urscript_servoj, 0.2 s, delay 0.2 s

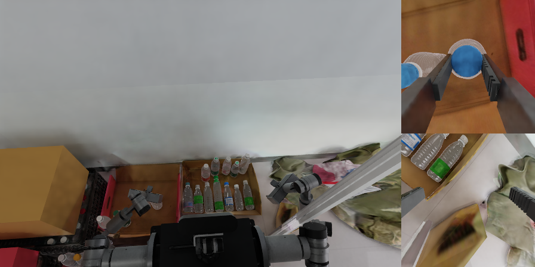R joints 123 -61 -86 -123 41 135 -23, 317 -395 299, 31 1 -95, 64 -74 20, 92. L joints -96 -75 141 -131 -4 108 -39, 358 273 201, 29 -8 -95, -26 -97 0, 28. Camera -85 27 1486, 56 -4 -83, -7 -100 0
servoj([2.1513, -1.0561, -1.4989, -2.1523, 0.7154, 2.3537, -0.4086]) # right
rq_move(0) # right
servoj([-1.6733, -1.3055, 2.4552, -2.2818, -0.0656, 1.8903, -0.6886]) # left
rq_move(176) # left

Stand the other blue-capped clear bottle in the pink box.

servoj([-1.6430, -1.2939, 2.4545, -2.2576, -0.0442, 1.8352, -0.6796]) # left
rq_move(255) # left
